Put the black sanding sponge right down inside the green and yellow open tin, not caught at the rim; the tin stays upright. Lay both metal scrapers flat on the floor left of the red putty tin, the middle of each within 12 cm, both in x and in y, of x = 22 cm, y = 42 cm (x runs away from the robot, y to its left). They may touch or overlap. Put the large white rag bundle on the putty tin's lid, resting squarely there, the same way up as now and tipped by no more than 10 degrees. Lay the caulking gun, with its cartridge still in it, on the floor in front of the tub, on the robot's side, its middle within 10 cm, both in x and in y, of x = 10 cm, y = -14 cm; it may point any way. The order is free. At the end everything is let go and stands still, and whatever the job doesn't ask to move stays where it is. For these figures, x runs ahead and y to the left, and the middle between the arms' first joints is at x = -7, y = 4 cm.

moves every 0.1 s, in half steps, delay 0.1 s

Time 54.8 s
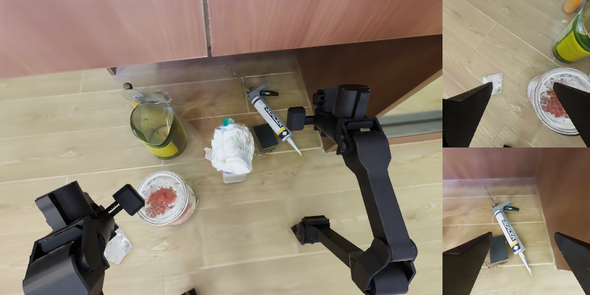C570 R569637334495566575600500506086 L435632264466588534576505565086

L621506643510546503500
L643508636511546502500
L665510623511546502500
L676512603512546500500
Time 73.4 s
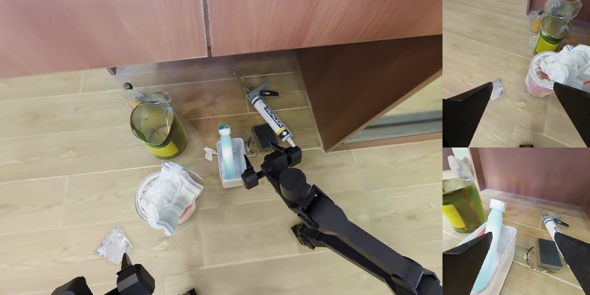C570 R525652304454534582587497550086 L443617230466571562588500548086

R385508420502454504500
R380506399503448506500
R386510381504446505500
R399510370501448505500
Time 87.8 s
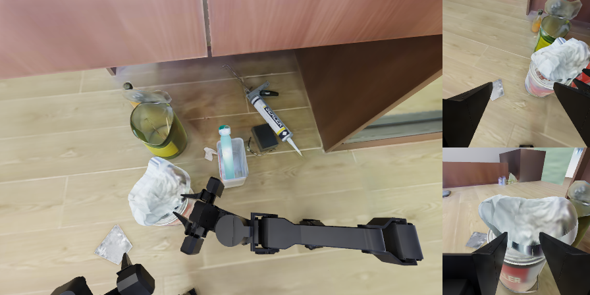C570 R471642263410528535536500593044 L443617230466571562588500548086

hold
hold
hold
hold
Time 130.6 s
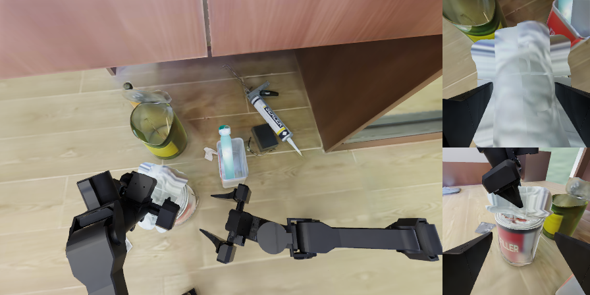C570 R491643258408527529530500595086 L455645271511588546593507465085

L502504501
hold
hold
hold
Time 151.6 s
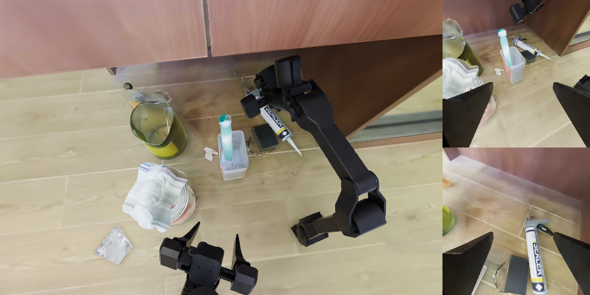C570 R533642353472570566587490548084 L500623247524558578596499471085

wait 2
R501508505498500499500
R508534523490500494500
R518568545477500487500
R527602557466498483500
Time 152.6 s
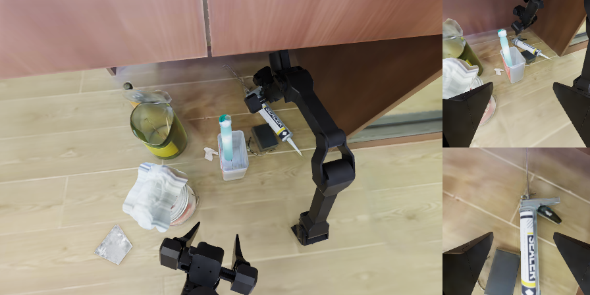C570 R542672366482590539585494553084 L500623247524558578596499471085

R537602516469498494500
R523562509481498496500
R508524502493498500500
R502504501
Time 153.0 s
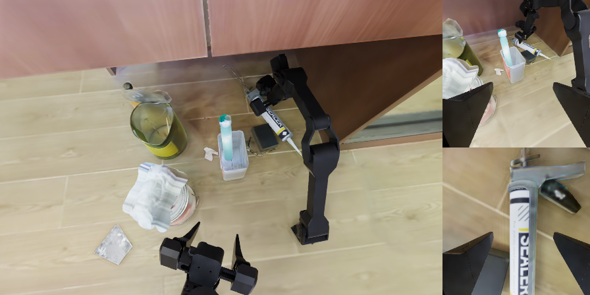C570 R548689369485597522584501554084 L500623247524558578596499471085

hold
hold
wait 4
R497530510
R491584520
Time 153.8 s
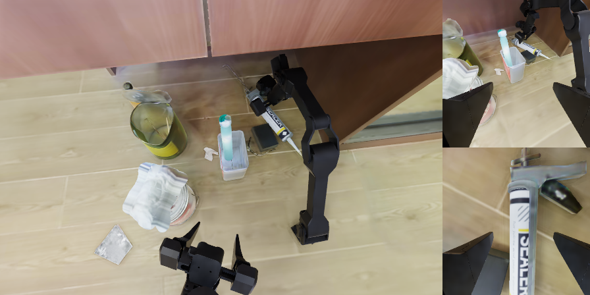C570 R548690369485596522584501554084 L500623247524558578596499471085

R492602518498502499500
R493562508
R498514503
hold
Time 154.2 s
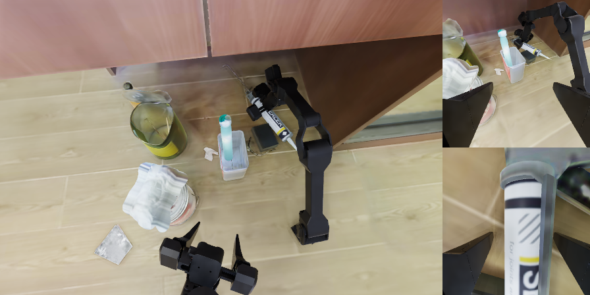C570 R547704372485597521584501554084 L500623247524558578596499472085

hold
hold
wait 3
R500500500500500500460
R500500500500500500460
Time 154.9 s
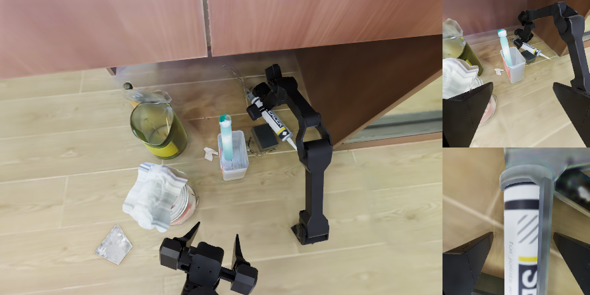C570 R547704372485597521584501554077 L500623247524558578596499472085

R506474490500500500460
R512448479500500500460
R524424458502508501460
R532406445504514500460
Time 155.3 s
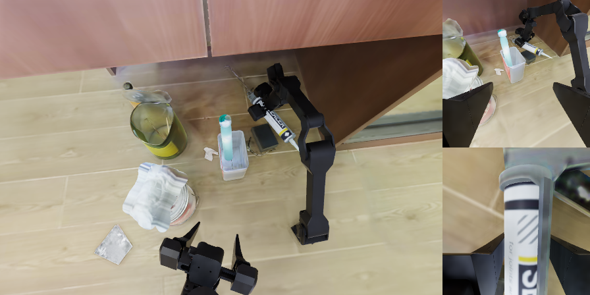C570 R549696367486597520585501553044 L500623247524558578596499472085

R532426440503520499460
R528448443502522501490
R516472468502514501490
R505488491
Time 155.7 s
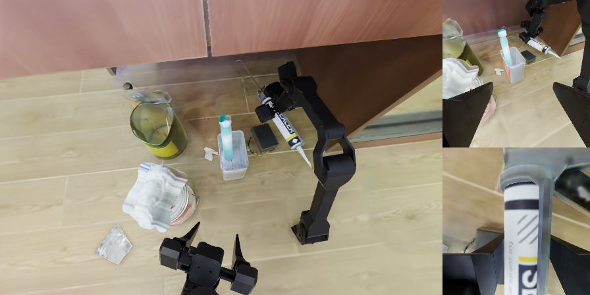C570 R554686358489597522591501542044 L500623247524558578596499472085

R501494503
R501494503
R499494502
R501494503
R499496502
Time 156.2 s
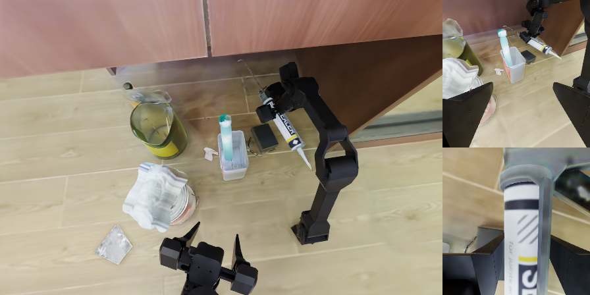C570 R555685357489597523591501541044 L500623247524558578596499472085

hold
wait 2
R499496495
R499486478498508499490
R497478452497516501490
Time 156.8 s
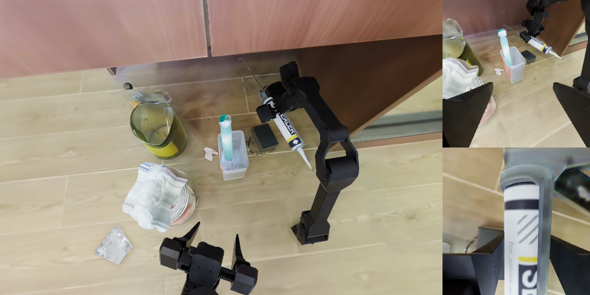C570 R554684357489597524591501541044 L500623247524558578596499471085

R497468429496524500490
R501466410495530501490
R505466395496534500490
R511472381497538501490
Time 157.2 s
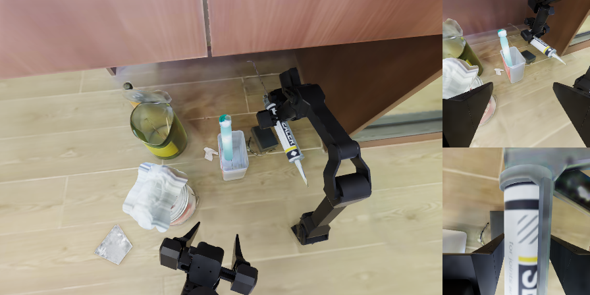C570 R554676342493597523597501525044 L500623247524558578596499471085

R514480376498540499490
R518490377498538499490
R524500382500538500490
R526508390500536500490
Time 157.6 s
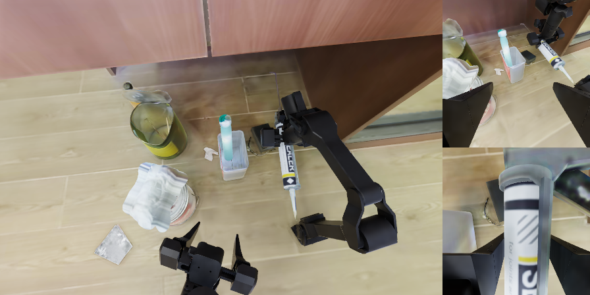C570 R558671315501597525600500495044 L500623247524558578596499471085

R525516404500532500490
R523518423503526499490
R519518444501520498490
R513512466500514500490
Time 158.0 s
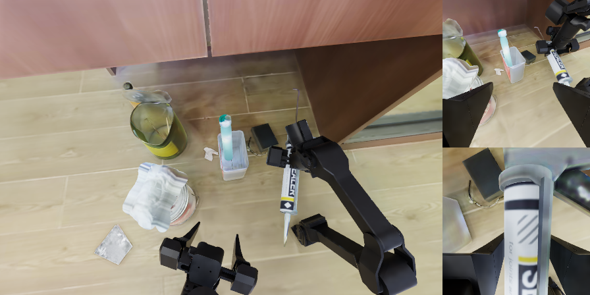C570 R562673300506596526598500478044 L500623247524558578596499471085

R505506487
hold
hold
hold
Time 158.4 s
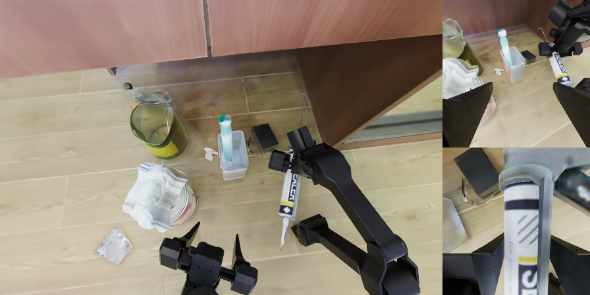C570 R563674298507596526596500474044 L500623247524558578596499471085

hold
R496508495
R485524487498502499490
R470544476497506501490
R461560464497510501490
R459570455497510501490
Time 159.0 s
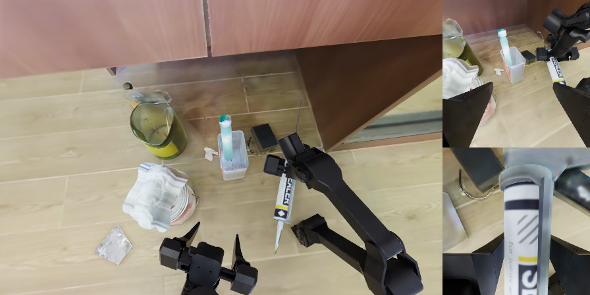C570 R559680294508597524596500472044 L500623247524558578596499471085

R464574450500510500490
R471570446500510500490
R482562448501510498490
R489548459503508499490
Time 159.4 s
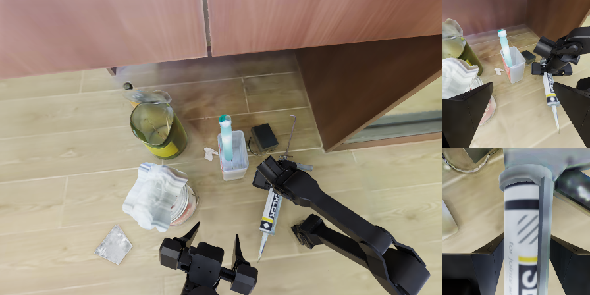C570 R552694284510597524594499466044 L500623247524558578596499471085

R496532475
R501512491
hold
hold
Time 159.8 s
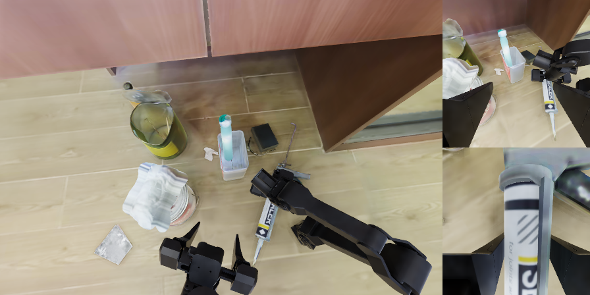C570 R551699280511596525593499463044 L500623247524558578596499471085

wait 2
R501512498
R501524498
R501522498
R500512500
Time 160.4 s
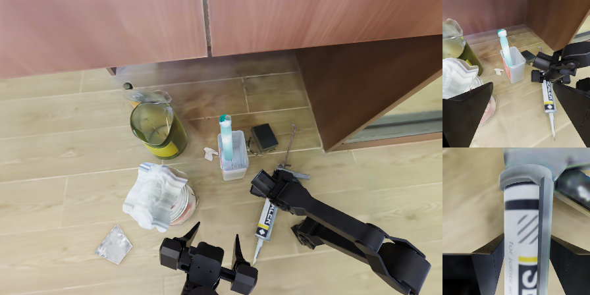C570 R552702279511596525593499463044 L500623247524558578596499471085

R500508500
R503506499498502499540
R502502501498502499540
R500500500500500500539
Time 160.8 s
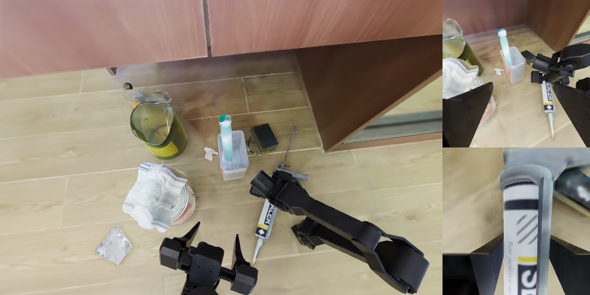C570 R552703280511596525593499462067 L500623247524558578596499471085

R501502498500500500518
R502502497
hold
hold
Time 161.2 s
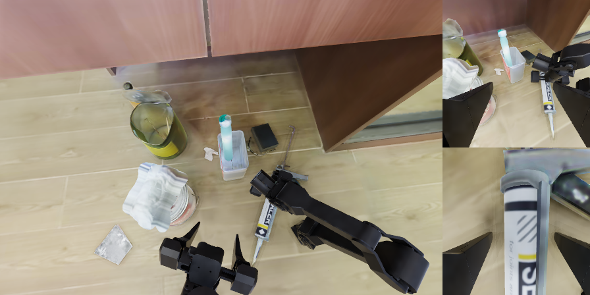C570 R552703280511596525593499462085 L500623247524558578596499471085

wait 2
R500478500
R500456500
R500428507502498501500
R501412514502496501500
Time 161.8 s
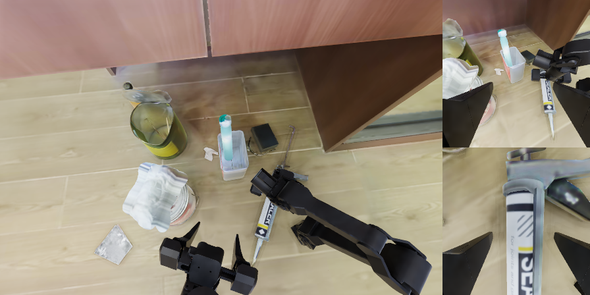C570 R552697280511596525593499462085 L500623247524558578596499471085

R500416544504490505500
R501430567508486507500
R501440582509484508500
R500442581509484508500
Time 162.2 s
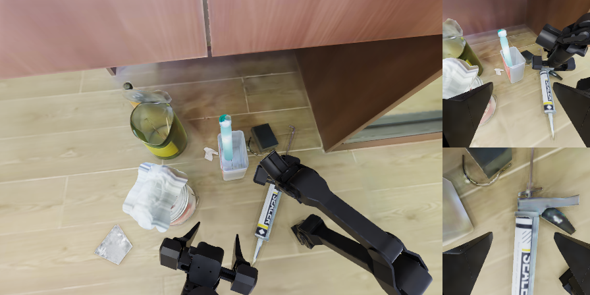C570 R552682289506596529595503469085 L500623247524558578596499471085

R501452567508486507500
R500462553506488506500
R500480528503494502500
R501494510
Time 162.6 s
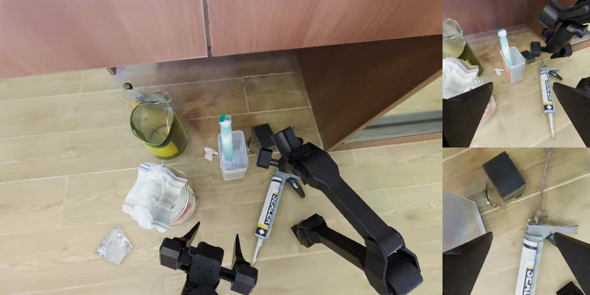C570 R552673302498594533597509478085 L500623247524558578596499471085

hold
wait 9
R499502502
R497510510502494501500
R494520522504488500500
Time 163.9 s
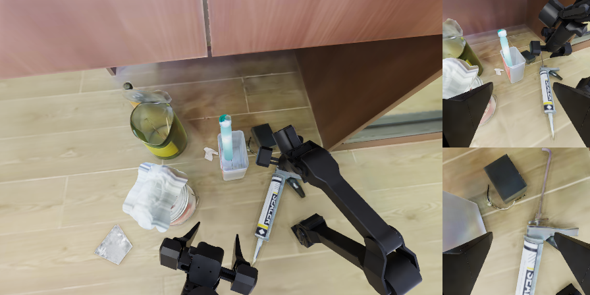C570 R552674303499594533597509478085 L500623247524558578596499471085

R491532532509482501500
R491540539512478500500
R492544542514474499500
R496546544515470497500
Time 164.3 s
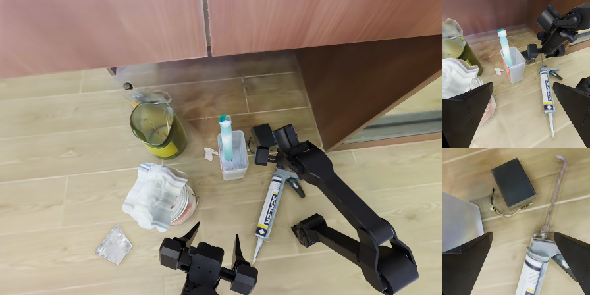C570 R550682310493592539599510494085 L500623247524558578596499471085

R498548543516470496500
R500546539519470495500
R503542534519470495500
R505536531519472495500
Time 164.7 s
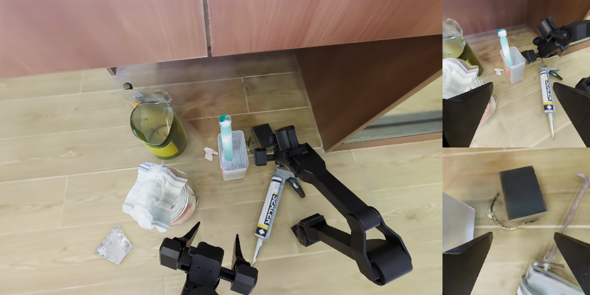C570 R550691318486587548598507516085 L500623247524558578596499471085

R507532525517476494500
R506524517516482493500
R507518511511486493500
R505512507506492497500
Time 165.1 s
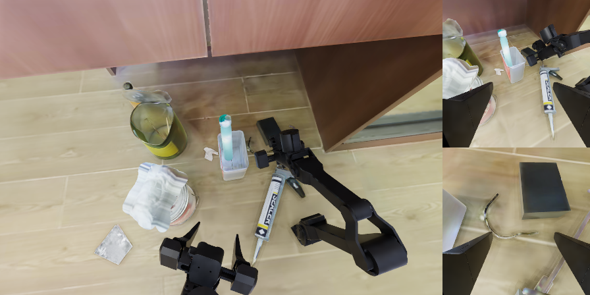C570 R552697322482582554595501530085 L500623247524558578596499471085

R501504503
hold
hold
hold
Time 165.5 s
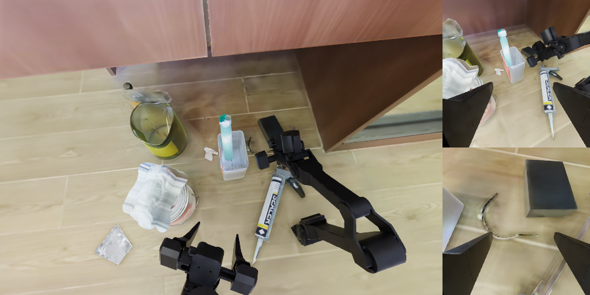C570 R552697322481581555595500532085 L500623247524558578596499471085

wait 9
R511488509497500498500
R522476517492500498500
R523478520492500498500
R515488518
R511496513497500498500
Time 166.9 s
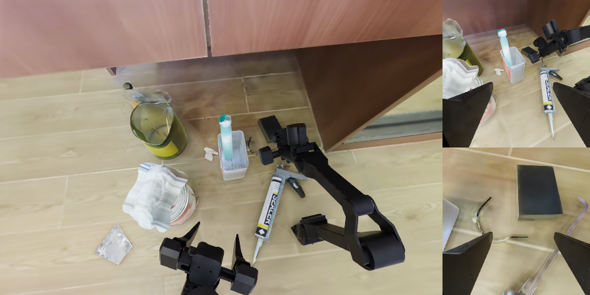C570 R555694325482584551595501531085 L500623247524558578596499471085

R511496513
R511494513497500498500
R509494512
R507496511
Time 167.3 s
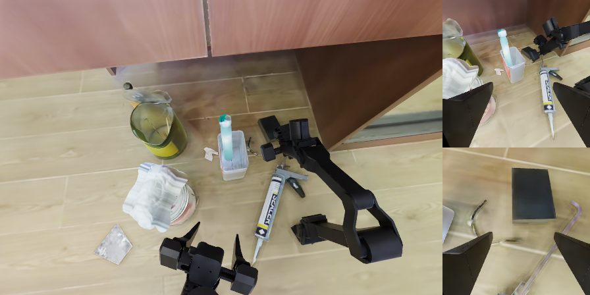C570 R557693328483585549595500531085 L500623247524558578596499471085

R508496509498500499500
R507496508
R505496507
R503500506
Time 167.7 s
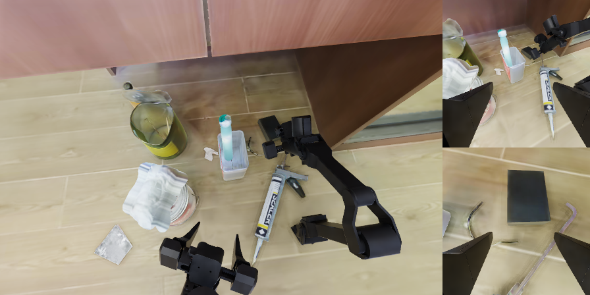C570 R559692329484586549595500531085 L500623247524558578596499471085

R502502508
R502504508
R504504509
R504502509
